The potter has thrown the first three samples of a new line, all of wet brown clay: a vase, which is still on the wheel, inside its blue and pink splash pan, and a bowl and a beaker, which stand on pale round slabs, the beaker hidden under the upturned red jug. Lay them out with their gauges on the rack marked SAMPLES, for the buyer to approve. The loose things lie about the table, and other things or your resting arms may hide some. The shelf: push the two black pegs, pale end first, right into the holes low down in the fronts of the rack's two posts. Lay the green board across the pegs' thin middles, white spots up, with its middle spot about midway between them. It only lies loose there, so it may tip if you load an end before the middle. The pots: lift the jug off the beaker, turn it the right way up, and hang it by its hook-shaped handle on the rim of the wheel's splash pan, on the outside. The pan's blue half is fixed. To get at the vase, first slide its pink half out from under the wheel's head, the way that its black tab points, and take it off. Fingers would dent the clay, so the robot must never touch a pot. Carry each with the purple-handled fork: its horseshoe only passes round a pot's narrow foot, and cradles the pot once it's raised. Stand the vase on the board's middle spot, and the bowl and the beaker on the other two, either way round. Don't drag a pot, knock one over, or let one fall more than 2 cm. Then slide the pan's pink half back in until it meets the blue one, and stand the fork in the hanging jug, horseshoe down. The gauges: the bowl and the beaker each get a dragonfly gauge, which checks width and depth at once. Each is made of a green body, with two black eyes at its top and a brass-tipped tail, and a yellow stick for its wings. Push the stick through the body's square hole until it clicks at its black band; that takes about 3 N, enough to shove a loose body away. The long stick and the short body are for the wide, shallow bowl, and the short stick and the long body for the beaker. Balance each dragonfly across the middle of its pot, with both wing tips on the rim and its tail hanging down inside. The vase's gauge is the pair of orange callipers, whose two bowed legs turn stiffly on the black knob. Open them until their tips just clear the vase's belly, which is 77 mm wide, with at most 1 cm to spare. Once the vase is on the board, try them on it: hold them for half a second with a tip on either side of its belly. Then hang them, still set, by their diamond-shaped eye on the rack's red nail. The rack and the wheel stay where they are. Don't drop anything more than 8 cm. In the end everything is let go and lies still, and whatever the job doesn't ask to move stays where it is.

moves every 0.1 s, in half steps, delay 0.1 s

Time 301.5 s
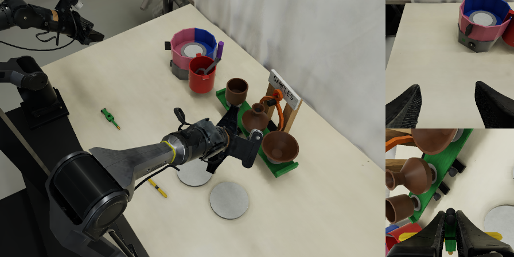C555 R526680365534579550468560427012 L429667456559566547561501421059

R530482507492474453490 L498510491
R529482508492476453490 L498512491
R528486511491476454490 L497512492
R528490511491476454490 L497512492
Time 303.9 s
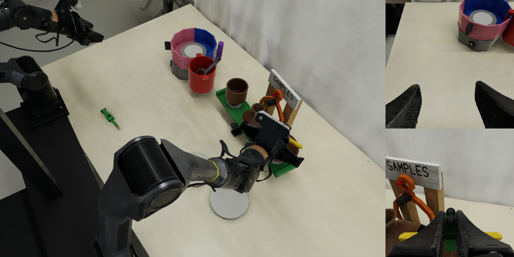C555 R560673369563530571575501433012 L428668456559566546561501421059

R508506501504498495490 L501506494
R510506500504500495490 L499506496
R507500500504500495490 L499506496
R507496500 L499506496
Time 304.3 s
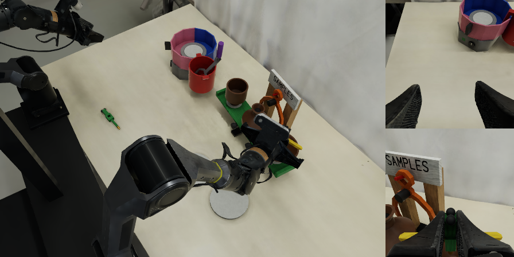C555 R560675370563530572576500435012 L428668455559566546561500421059

R508494497 L499506496
R508494497 L499506496
R508492497 L499506496
R508492497 L499506496
R508494497 L499504496
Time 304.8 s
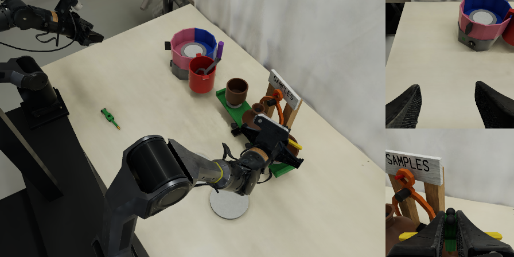C555 R560675370562529572576499435012 L428668455559566546561500421059

R508494497
R508494497
R508492497
R508492497
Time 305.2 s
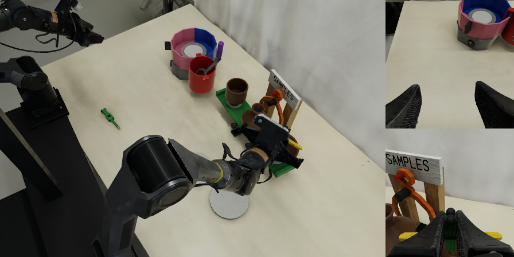C555 R560675370562529572576499435012 L428668455559566546561500421059

R506494498
R506494498
R506494498
R506494498
R506494498
R506496498
R504496499
R503496500
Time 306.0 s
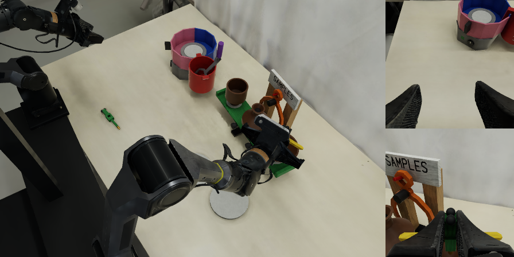C555 R561675370563528572575499434012 L428669455559566546561500421059

R503496500
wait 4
R502510499
R502522499
R502530499
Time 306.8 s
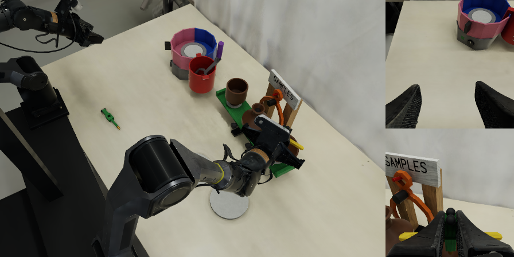C555 R561675370563527572575499434012 L428669455559566546561500421059

R500532497
R498530497
R498520497
R498518497498502504490
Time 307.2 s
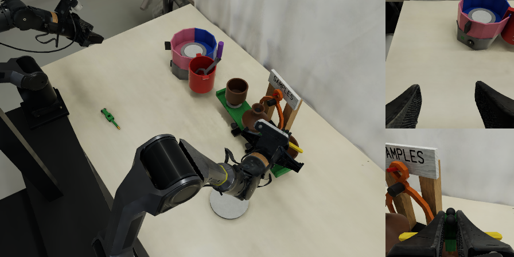C555 R562679370563527572575499434012 L428669455559566546561500421059

R496518498
R496522498
R494520499
R493518500
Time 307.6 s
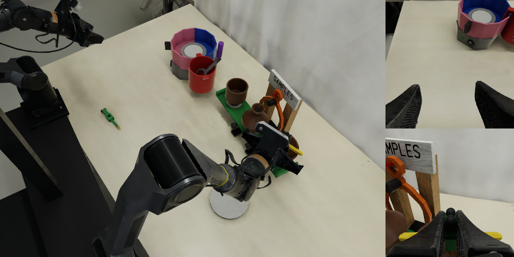C555 R562681369564528571574500433012 L428669455559566546561500421059

R491518502
R492514503
R494510502
R492508503
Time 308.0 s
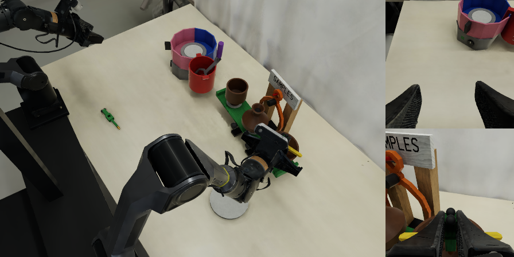C555 R562683369564528571574500433012 L428669455559566546561500421059

R492506503
R492504503
R492504503
R492504503
R491506502
R492506503
R494504502
R494502502
R494504502
R494504502
R494504502
R496504501
R496504501
R496502501
R496502501
R496502501
R496502501
R496502501
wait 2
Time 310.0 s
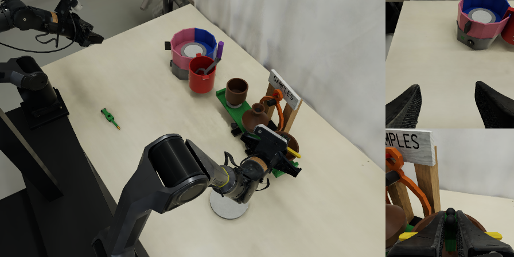C555 R562684369564529571574500433012 L428669455559566546561500421059

hold
hold
R498500501500498500516 L507514490501514512500
R498498501500498500516 L514528479500528523500
R480488487500498497512 L518538471502538529500
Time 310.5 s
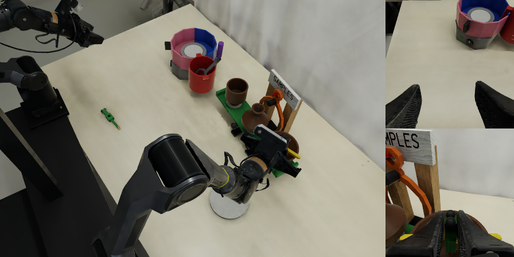C555 R562684369564529571574500433020 L428669454559568544558502419059

R463476471499496496500 L521538469503542530500
R439478469492494496500 L518530471501538524496
R427482473485494496500 L516524475501532522500
R419492479479492499500 L515520476502530519500
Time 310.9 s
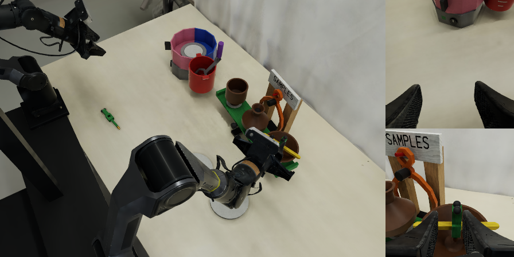C555 R555682365563529572575499434026 L430676449555577532538511408057

R442500486483494500500 L511512484501520512500
R440510500478492501500 L509512486501522512500
R431516512474488499500 L510516483501526514500
R423520518469486499500 L510520477499528516500
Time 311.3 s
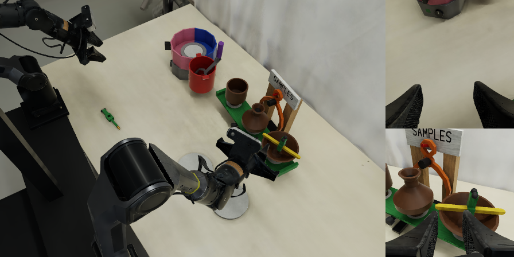C555 R544681363560536572578492438026 L431679446553581526525515404056

R421524515466486498500 L511522474500530517500
R419526509464484499500 L511522472500534517500
R432524504469486499500 L509518476499530516500
R432528499467484500500 L508520474499532516494
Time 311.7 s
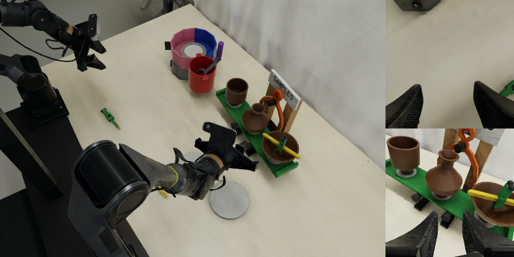C555 R530684366554547570584480449026 L432684442548586518507517402056

R426530496464480499500 L507522470498536517494
R441526495472484499500 L508518474498528514500
R439528489469482499500 L505520471498532514500
R434530485464480499500 L505522466498536517500
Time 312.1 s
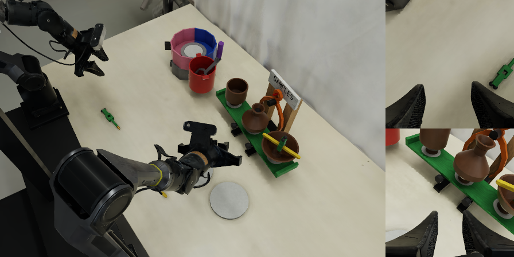C555 R519688367547558567588472462026 L432688437543590510487517402050

R426532481460474500500 L501526462499544518500
R425532477460472500500 L499528458497548520500
R429530473460472500500 L499526458496548518495
R435528471460470500500 L496526458495548516495
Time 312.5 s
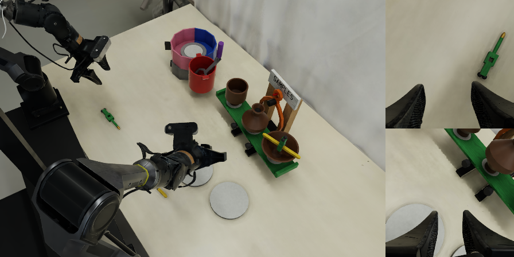C555 R508692364538570561592465482026 L431692431534594500463514408049

R439526469461470502500 L495526456493548518500
R442524466460468503500 L492526456492548516500
R445520464461466505500 L487530457492546516500
R445518461461464505500 L487532457494546515500
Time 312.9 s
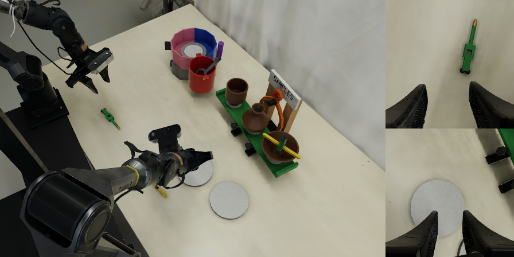C555 R498696359528582550593464507026 L429697425524597490439507421046

R449514463463462508505 L492542463494536512500
R452512463464462509505 L495552471494524509500
R459512463464462512500 L500538483496512505500
R464512462465462514500 L500522490
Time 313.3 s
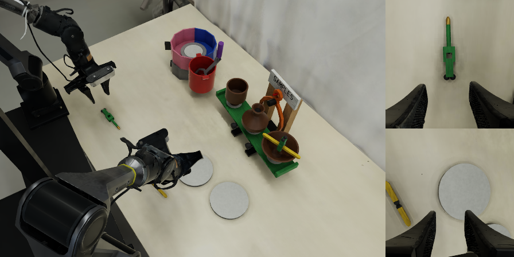C555 R490699353516592537590471533031 L428704420514598484424501435046

R468512461466462515500 L501508494
R471512462466462518500 L499506496
R473516465467462520500 L498506497
R476518468470464520500 L498506497
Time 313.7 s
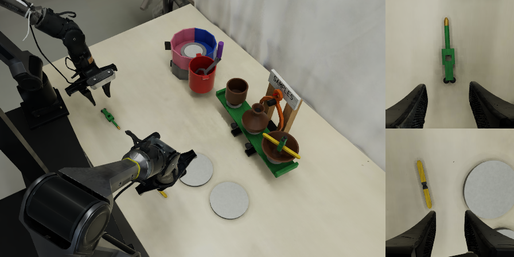C555 R485700347503597523581485556031 L428705419515598484423501436046

R482514476479474516500 L498506497
R487514482486486511500 L498506497
R490516490490494510500 L498506497
R492518493492496509500 L498504497
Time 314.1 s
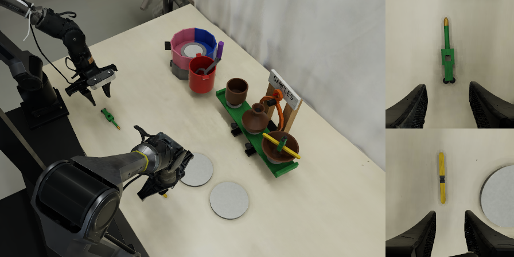C555 R483703345495599513573495568031 L428705419514598484423500436046

R492518493493496508500
R495516496494496505500
R495518496494498505500
R495514496495498504500
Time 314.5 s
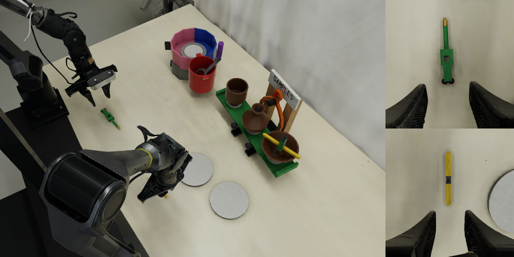C555 R482705344491599510571499570031 L428705419514598483423500436046

R495508496
R495504496
R495504494
R495504494
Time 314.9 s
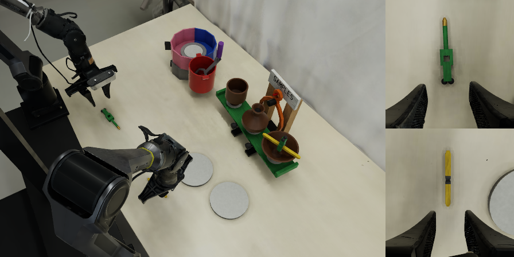C555 R482706344491599510571499570031 L428705419514598483423499436046

R495504494
R494504495
R494504495
R494504495
R494504495
R494504495
R495504494
R495504494
R495504494
R492526496496502505500 L505522496
R489542496496502505500 L505538494
R490540497 L508536494
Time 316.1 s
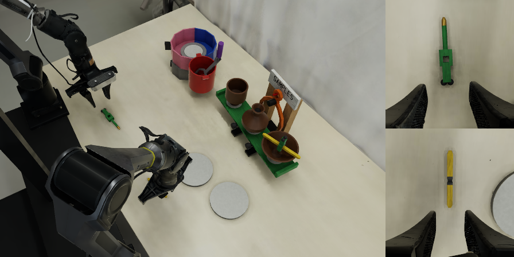C555 R482709344490599509571501570031 L428707418513598483423499436046

R495536504 L509532496
R495532506 L509530496
R495530506 L509528496
R496526505 L508524497
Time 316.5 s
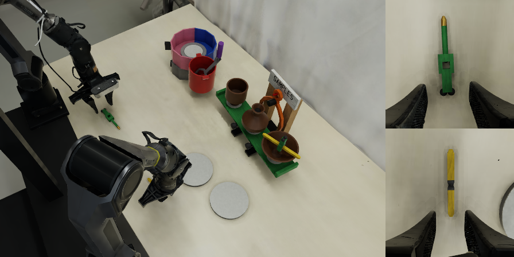C555 R481715344489599508572502569031 L429713417513598483423499436046

R497522502500500500500 L506520498
R497516502 L503514498
R496516501 L503514498
R496518501 L503516498
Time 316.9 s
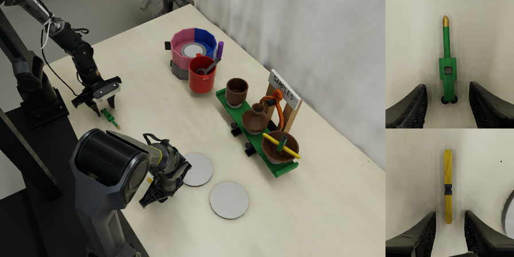C555 R481718345490599509572501569031 L430716417513598483424499436046

R494518499 L503516498
R494512499 L503510498
R494506499 L502504499
R496504498
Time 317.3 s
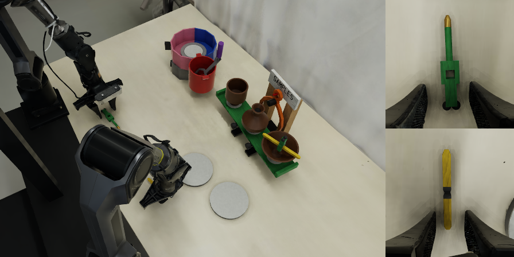C555 R481720346490599509572501569031 L430719417514598483424500435046

R495502496
R495502496
R495502496
R495502496
R495502496
R495502496
R495502496
R496502498
R498502497
R498502497
R498502497
R498502497
R498502497
R498502497
R498502497
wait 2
R499502498500500500469 L500500500499500498460
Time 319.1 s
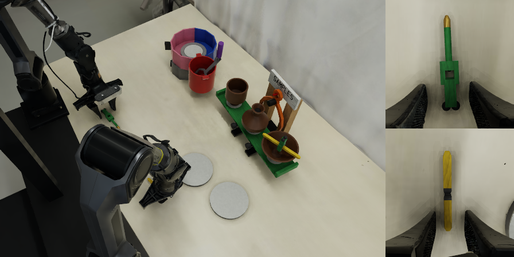C555 R481720346490599509572501569031 L430719417514598483423500436046

R499502498500500500469 L500500500499500498460
R506500505502500496483 L500500500500500500470
R514498512505500494494 L501500502500498500483
R514496512505500494494 L502500503502498499483
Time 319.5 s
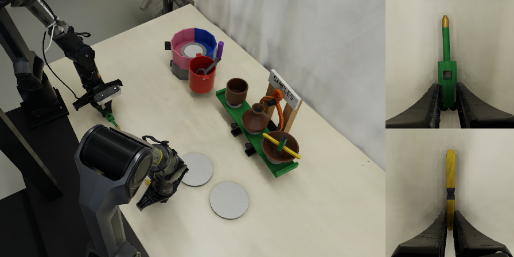C555 R479720344487599506572505569007 L430719416514598483423500436018

R514496512505500494494 L502500503502498499483
R514498512505500494494
R512498513505500494494
R512496513505500494494
R514496512505500494494
R513498510505500494494
R513498510505500494494
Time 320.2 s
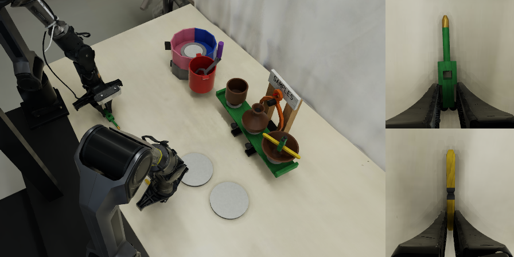C555 R479720344487599507572505569007 L430719416514598483423500436018

R513496510505500494494
R513498510504500495494
R513498510504500495494
R513496510504500495494
R513496510504500495494
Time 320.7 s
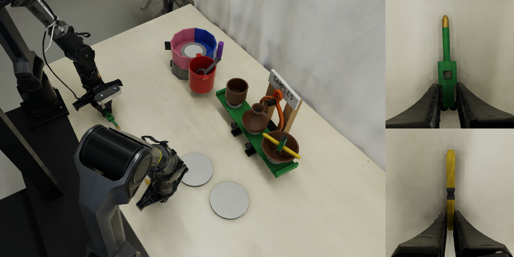C555 R479720344487599507572504569007 L430719416514598483423500436018

R513498510504500495494
R513498510504500495494
R513496510504500495494 L503470500
R513496510504500495494 L504442502
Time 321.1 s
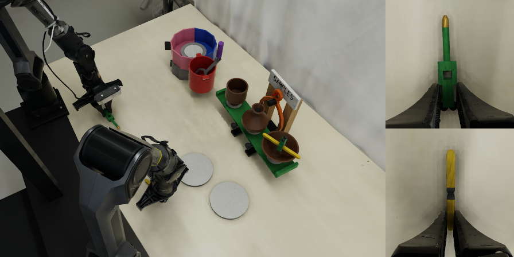C555 R479720344487599507572504569007 L430718416514598483424500435018

R519474516507498492494 L518422484487492502490
R527450522510496490494 L531416464472486506490
R536426515515504486494 L544434449462480509490
R542412503519514486494 L551454444456480508490
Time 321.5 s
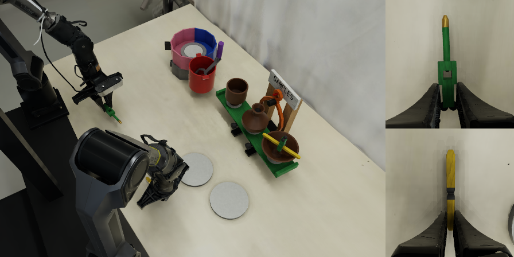C555 R480717345490599509572501570007 L433708413514596477427494431018

R535432496514514489494 L540472457466484505490
R538450507519518486494 L546474458465484504490
R542460519527522482494 L558468454463484501490
R537468519524520485494 L549472463470488500490
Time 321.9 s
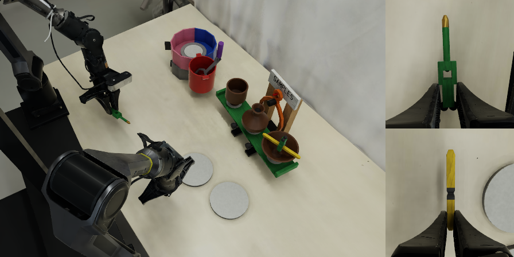C555 R484708345497598518576491564007 L440704406515591461437479426018

R532472539528520481494 L557466462468488497490
R523472553534522482494 L563462460463488498490
R517474550531520484494 L555464466468490497490
R507478550530520490494 L561460468465488494490
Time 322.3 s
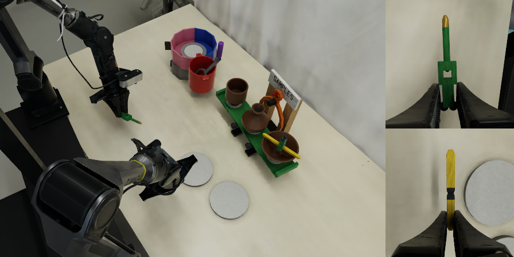C555 R487706349507595530581477554007 L449700401519584448444466424018

R497484550528522494494 L569456468463486491490
R495486544525520496494 L564458472467488490490
R501480544529522495494 L569452475466488488490
R505476544531522494494 L576448478465488487490
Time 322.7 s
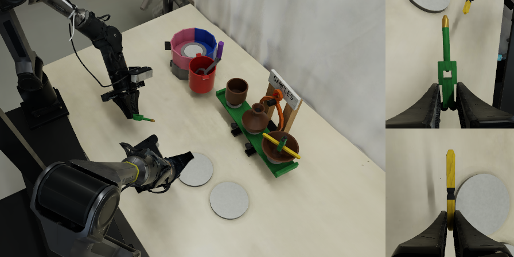C555 R485706355513591540585469543007 L458696396526574438450455426018

R510474540530522493494 L570452482468490487490
R520464540534520492494 L575448486466488485490
R529454541537520489494 L579444488465486484490
R527452539536516491494 L571446491470488483490
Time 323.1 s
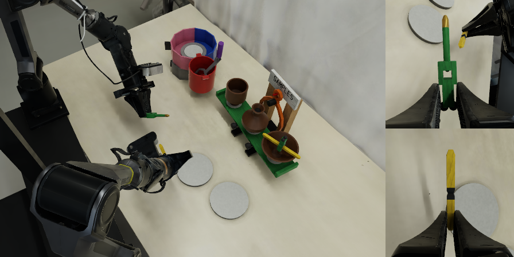C555 R486704360520584550588462529007 L469691394535562430455445429018

R536452538540518487494 L575448496470486483490
R541454534545522486494 L578450501468484481490
R535460529536516488494 L558460501476488485490
R531468537537516492494 L536468501485494486490
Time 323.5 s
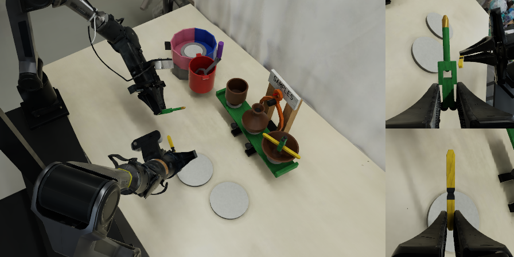C555 R491700363531573561588453511007 L480687393545550426460437433018

R531472547540516493494 L517474500492500489490
R519476556536514495494 L512476499494504489490
R508474557529510495494 L509478498496504491490
R500476550520506497494 L509478498496504491490
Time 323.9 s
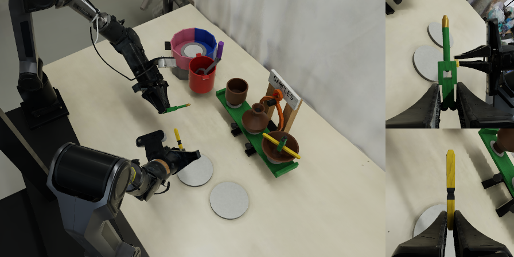C555 R494699368538562568587450497007 L482686394548547426461436434018

R504476545517506500494 L509478498496504491490
R507474535514504499494 L509478498496504491490
R506470531513504498494 L509478498496504491490
R503468530512504499494 L509478498496504491490
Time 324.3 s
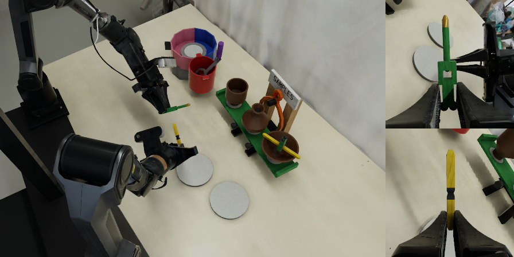C555 R493700372539560570587450494007 L482686394548546426460436434018

R504466532510502497494 L507482500497504492490
R504466532509502498494 L503490500
R500468530507500500494 L501496502
R501470524507500500494
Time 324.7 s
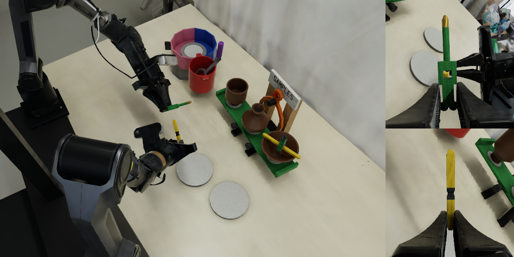C555 R492698374540559570587451492007 L483683393548544424457436436018

R503470520509500498494
R504470519509500498494
R504470519510500497494
R504472519510500497494
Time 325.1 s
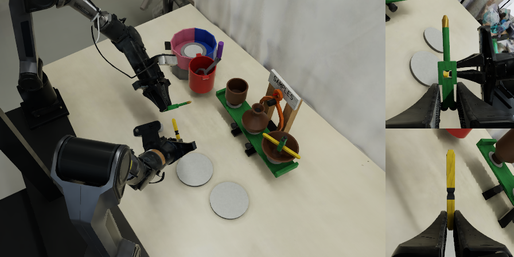C555 R492698375540560570587451493007 L483683394548544424457436436018

R504472519510500497494
R506472518510500497494
R506472518510500497494
R506472518510500497494
R507472520510500497494
R509472518510500497494
R506474515509502498494
R506474515509500498494
R506476515509500498494
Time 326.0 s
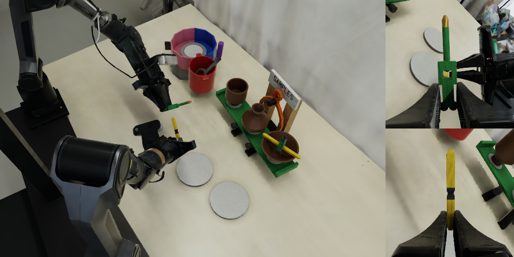C555 R492697376540559570587451493007 L483683394548543424457436436018

R505478514509500498494
R504480512506500498494
R504480512507500500494
R505480514506500498494
R505480514507500500494
R504480512506500498494
R504480512507500500494
R504480512506500498494
R506482511507500500494
R504482512506500498494
R504480512506500498494
R504478515
R503474518
R504472519504502499494
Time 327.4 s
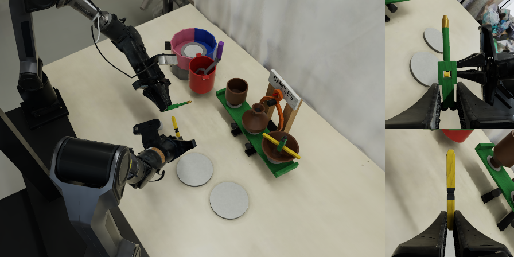C555 R492697376540558571586450492007 L483683394548543424457436436018

R503472520502502499494
R502476516
R502480513
R501482512
